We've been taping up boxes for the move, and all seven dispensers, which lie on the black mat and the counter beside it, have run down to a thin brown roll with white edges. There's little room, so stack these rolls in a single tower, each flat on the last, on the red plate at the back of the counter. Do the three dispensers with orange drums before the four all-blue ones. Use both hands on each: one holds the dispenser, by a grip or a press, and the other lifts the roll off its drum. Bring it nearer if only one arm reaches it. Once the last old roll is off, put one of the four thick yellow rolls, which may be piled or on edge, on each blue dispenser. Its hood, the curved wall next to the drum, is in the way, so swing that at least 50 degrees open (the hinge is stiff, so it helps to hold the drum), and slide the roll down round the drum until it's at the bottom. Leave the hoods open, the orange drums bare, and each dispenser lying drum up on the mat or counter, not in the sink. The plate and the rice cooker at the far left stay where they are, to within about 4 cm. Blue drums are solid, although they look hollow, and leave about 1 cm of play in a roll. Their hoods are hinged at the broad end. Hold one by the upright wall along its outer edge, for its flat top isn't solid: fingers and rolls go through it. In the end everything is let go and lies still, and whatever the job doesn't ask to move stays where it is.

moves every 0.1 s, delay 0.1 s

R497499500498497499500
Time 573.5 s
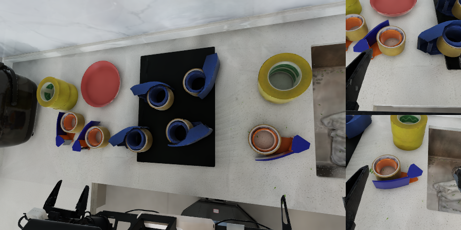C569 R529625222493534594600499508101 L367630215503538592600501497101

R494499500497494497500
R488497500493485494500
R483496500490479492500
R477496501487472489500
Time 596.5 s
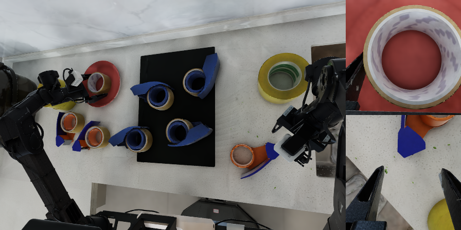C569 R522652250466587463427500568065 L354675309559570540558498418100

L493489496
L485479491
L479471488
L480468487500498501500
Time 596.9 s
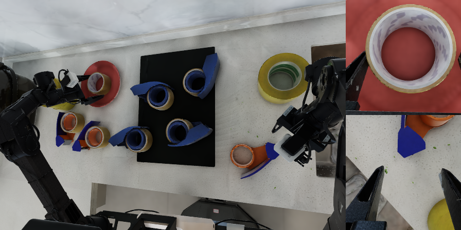C569 R522652250466587463427500568065 L353672307560569540557498418100

L486469487499497502500
L491466475497497504500
L490463464496496505500
L481465453496495506468
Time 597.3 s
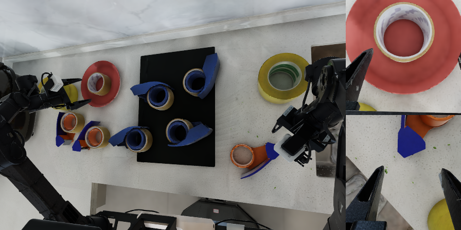C569 R522652250466587463427500568065 L347658298556572540560498420100

L473471447495494507468
L465484443493492507460
L463493444493492507472
L462507448492491507483
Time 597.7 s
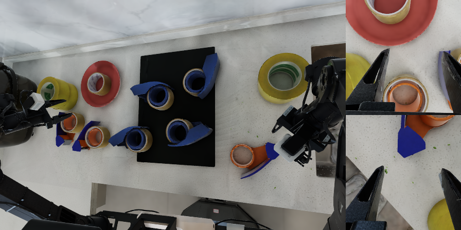C569 R522652250466587463427500568065 L337648278546580539565500424053

L462517451491490507494
L470528463492491507500
L478535474493492507500
L491529487495495504500
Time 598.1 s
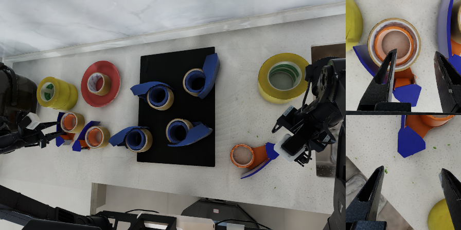C569 R522652250466587463427500568065 L324655261532588535573500432042

L499522494497497501500
L501511499
L502505500
L501502500
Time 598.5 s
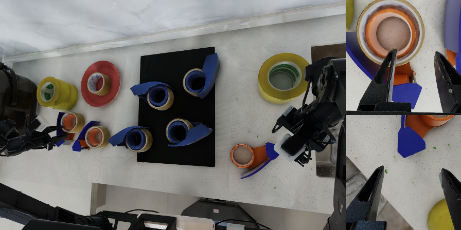C569 R522652250466587463427500568065 L322662259529590533576500435042

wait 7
L504506502
L508513505500499500500
L513523508499498499500
L516529509
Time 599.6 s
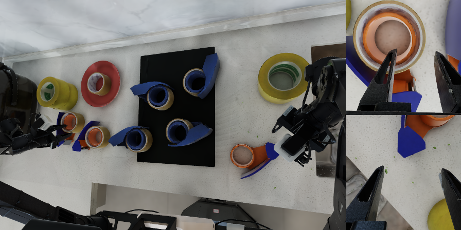C569 R522652250466587463427500568065 L324665261528590534577500436042

L512524507
L508515504
L502506502
hold
